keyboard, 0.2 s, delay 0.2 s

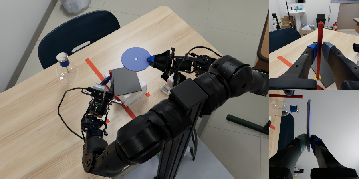R 53 897 666, -99 1 11, -1 -100 0, 4. L -92 959 629, 32 -10 94, 95 1 -32, 7. Camera 1150, 0 86 52, 100 0 0

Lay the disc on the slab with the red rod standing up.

R> a8 f5 s2 x4 L> d13 f1 w9 x7
